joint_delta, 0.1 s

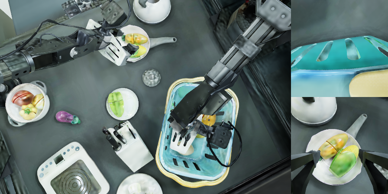R joints 12 23 11 -21 11 13, -113 96 75, -9 71 -70, 95 27 15, 61. L joints 24 18 17 16 60 -117, 197 144 40, 19 18 -96, -67 74 1, 27. Camera 164 11 753, -14 8 -99, 43 90 1

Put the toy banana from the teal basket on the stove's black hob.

L488440445485589529488
